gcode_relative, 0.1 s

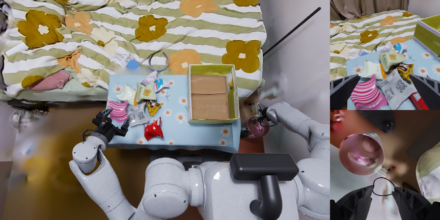R 355 -442 -141, 18 -16 -97, 80 60 6, 35. L 261 410 232, 75 -29 -59, -39 -92 -5, 79. Camera 80 203 1061, 24 0 -97, 1 -100 0

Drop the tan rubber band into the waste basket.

T1 G91 G1 X-9.6 Y-11.5 Z-11.2 A-2.3 B-1.2 C1.8 S27.5
